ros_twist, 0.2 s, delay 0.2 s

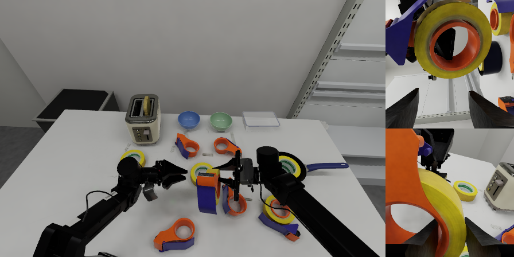R 281 -39 221, 18 95 -27, 96 -10 28, 27. L 269 75 223, 4 -100 3, 11 -3 -99, 50. Camera -65 38 802, 70 2 -72, 4 -100 2

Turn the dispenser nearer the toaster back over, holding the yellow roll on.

right_twist: {linear: {x: -0.067, y: -0.051, z: -0.059}, angular: {x: -0.49, y: 0.38, z: -0.37}}
right_gripper: {position: 0.000}
left_twist: {linear: {x: -0.009, y: 0.021, z: 0.006}, angular: {x: -0.09, y: 0.64, z: 0.23}}
left_gripper: {position: 0.049}
